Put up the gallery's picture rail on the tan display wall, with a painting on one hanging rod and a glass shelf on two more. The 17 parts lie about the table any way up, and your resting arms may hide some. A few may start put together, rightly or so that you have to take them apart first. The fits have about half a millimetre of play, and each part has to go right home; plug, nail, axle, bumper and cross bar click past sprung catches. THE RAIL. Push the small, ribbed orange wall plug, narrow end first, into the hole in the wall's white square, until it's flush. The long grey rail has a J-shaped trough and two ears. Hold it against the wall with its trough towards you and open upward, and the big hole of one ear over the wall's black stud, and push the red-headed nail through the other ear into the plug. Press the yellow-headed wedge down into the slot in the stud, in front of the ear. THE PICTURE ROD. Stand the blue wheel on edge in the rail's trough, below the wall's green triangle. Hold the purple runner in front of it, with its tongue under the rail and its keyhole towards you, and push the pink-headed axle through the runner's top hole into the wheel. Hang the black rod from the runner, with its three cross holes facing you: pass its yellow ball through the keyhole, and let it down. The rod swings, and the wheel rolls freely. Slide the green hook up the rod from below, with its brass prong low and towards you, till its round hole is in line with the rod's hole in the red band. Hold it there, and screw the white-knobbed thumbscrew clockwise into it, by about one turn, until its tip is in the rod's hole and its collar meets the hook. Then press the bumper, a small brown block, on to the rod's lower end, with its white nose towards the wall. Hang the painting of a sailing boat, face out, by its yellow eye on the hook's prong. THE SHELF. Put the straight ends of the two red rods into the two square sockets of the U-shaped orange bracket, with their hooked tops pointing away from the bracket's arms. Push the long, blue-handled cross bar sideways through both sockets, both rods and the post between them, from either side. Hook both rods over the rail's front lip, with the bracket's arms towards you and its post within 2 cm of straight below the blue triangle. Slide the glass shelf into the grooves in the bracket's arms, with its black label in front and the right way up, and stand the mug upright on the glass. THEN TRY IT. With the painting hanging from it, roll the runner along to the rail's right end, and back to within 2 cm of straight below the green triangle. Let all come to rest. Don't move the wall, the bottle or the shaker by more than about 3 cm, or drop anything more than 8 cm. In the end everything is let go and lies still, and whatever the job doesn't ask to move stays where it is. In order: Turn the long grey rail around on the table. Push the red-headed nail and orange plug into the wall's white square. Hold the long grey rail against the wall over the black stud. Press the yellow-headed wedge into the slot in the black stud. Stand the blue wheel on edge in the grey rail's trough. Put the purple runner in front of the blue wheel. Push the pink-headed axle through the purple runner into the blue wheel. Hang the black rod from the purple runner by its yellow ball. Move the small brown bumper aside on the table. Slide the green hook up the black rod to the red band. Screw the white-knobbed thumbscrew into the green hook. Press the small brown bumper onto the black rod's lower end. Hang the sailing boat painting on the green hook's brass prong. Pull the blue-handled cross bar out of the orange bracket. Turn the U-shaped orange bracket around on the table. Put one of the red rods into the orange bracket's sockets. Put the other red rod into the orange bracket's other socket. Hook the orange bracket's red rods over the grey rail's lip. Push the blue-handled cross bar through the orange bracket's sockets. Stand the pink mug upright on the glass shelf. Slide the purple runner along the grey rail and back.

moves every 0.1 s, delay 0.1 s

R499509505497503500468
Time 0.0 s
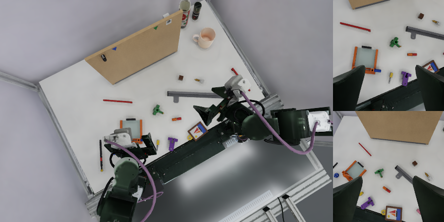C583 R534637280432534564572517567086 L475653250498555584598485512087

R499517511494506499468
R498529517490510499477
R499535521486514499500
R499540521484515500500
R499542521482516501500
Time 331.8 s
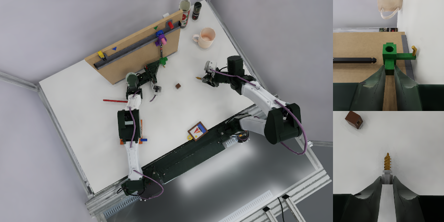C583 R551725322423559525532501595017 L496726347588501547499600499014

R459486514502523504490
R468488516501524504490
R468487520501527505490
R467487523502528505490
R468487522502526505490
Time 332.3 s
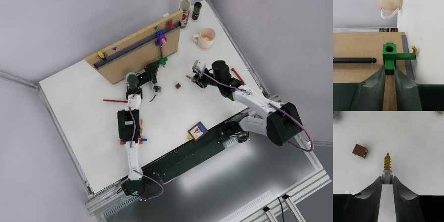C583 R537722322428558538547500589017 L496726347588501547499600499014

R466485523503527505490
R466484525503529506490
R470485524504526505490
R470486522504525506490
R475487521503525505490
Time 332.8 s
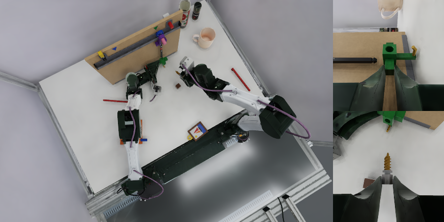C583 R521718326438555556567500575017 L496726347588501547499600499014

R476487519503523505490
R479489517503520505490
R487494513502518503490
R492499511501516502490
R494501510500514501490
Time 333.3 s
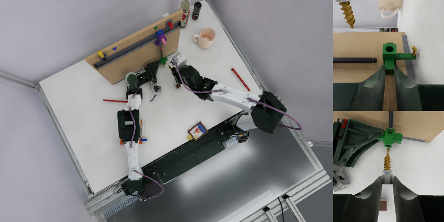C583 R512713330446551567578501563017 L496726347588501547499600500014

R495501508500512500490
R495502507500511500490
R496502506500510500490
R496503506500510500490
R497503506500509500490
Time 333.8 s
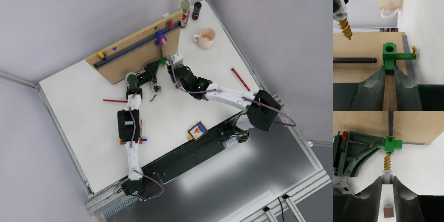C583 R508711332452550572583501555017 L496726347588501547499600500014

R499504505500508500490
R501505504500506500490
R503505503500505499490
R503505503500505499490
R503505503500504499490
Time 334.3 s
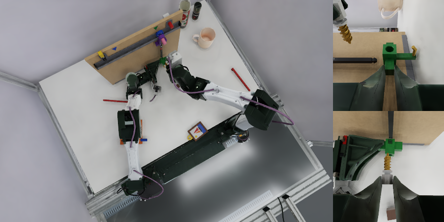C583 R507711332454550573585502552017 L496726347588501547499600500014

R502504503500504499490
R501504503500503500490
R501502502
hold
hold
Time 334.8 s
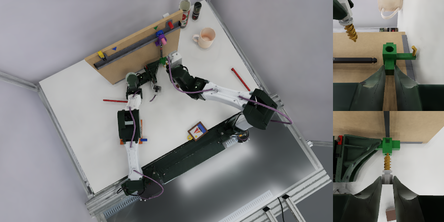C583 R508713333457550575587501550017 L496726347588501547499600500014

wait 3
L502497501
L503495501
L502492501501499500490
L500490502
L500493502
L501496502
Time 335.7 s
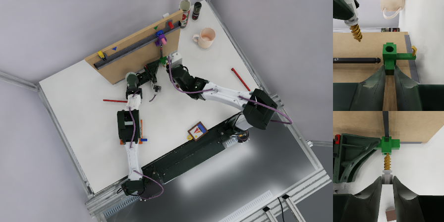C583 R508713333457550575587501549017 L496724347588501547499600501014

hold
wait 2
L500501501
L500500502
L499500502
L499498502
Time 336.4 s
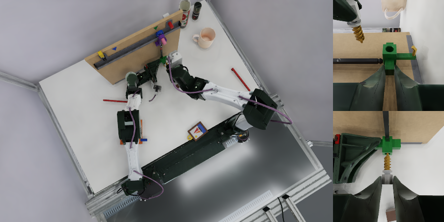C583 R508712333457550575587502549017 L496723347588501547499600500014

L499497502
L499496502
L499494501
L500492501
L500490501
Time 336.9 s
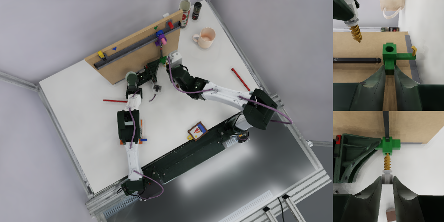C583 R508712333457550575587502549017 L496724348588501547499600499014

L500489501
L500490501
L500492500
L500495500
L500497500
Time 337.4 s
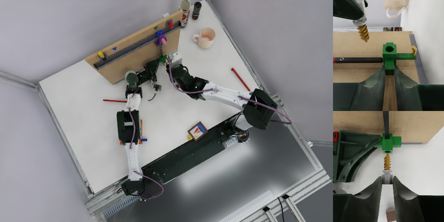C583 R508712333457550575587502549017 L496721348588501548499600500014

L500498500
hold
L500498500
hold
L500498500
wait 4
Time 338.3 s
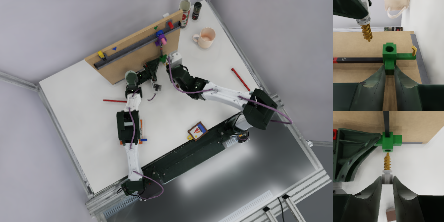C583 R508713333457550575587502549017 L496720348588501548499600500014

hold
R503496494 L500496500
R507492488 L500492499
R510485481 L499487500
R512479476 L497483499
R512476480 L497482499
R512479485500503497490 L498484498
R509482498499504496490 L499485498
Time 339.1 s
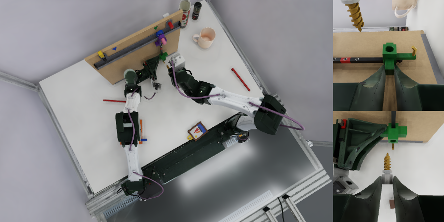C583 R509705326452547574585504552017 L496713348588500548499600502014

R503481508499504495490 L499486498
R495474518500504497490 L499487498497501500490
R490471525501504498490 L499486498497501500490
R492481526500503496490 L499486497497501500490
R495492525499503494490 L500485498
